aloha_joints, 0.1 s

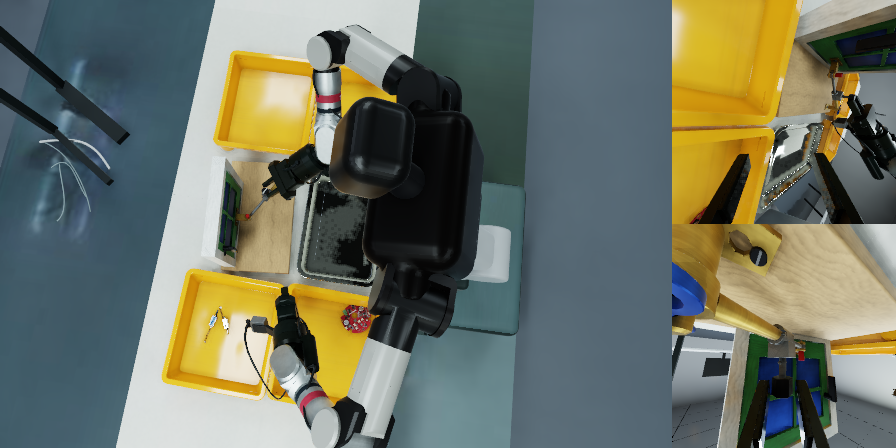R joints -84 -54 112 -111 31 55 -150, 383 -69 125, 71 46 -53, -55 84 -1, 22. L joints -35 92 -61 -108 -23 -21 -68, 273 244 127, 24 -66 -71, 24 -67 71, 63. Camera 127 276 1457, 3 -20 -98, -99 -14 0
[-0.612, 1.600, -1.061, -1.877, -0.409, -0.361, -1.179, 0.99, -1.465, -0.938, 1.961, -1.933, 0.550, 0.956, -2.625, 0.34]

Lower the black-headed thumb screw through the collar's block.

[-0.612, 1.600, -1.061, -1.877, -0.409, -0.361, -1.179, 0.99, -1.460, -0.936, 1.961, -1.925, 0.558, 0.954, -2.619, 0.00]
